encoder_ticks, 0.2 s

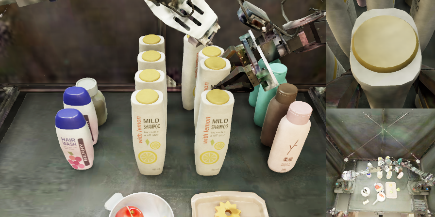R joints -53 -7 36 74 48 -102, 213 -107 195, -5 86 -52, 100 5 -1, 38. L joints 13 18 -25 32 60 -30, 225 -61 304, 59 -45 -67, 73 65 21, 51. Camera -303 -12 577, 75 2 -66, 1 -100 -1
1446,1967,2455,2886,2594,886,38,2193,2249,1769,2415,2736,1703,51

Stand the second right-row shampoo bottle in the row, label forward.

1447,1985,2477,2938,2585,843,0,2221,2293,1727,2359,2748,1694,52
